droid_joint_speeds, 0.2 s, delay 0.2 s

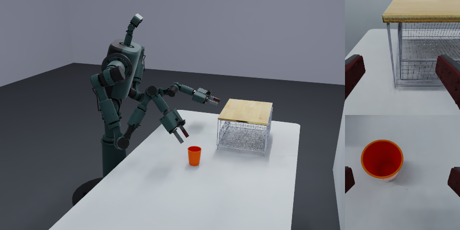R joints 129 -75 64 130 -6 -117 -143, 504 -482 150, 57 -24 -78, -29 -95 9, 85. L joints -100 -129 129 -94 55 39 -18, 711 43 168, 92 -28 -28, -29 -96 0, 62. Base. Camera 494 -2086 855, -3 94 -34, 100 3 0

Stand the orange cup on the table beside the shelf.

[0.00, 0.00, 0.00, 0.00, 0.00, 0.00, 0.00, 0.00, -0.01, 0.00, 0.01, 0.00, -0.02, 0.05, 0.02, 0.00, 0.000, 0.000, 0.00]
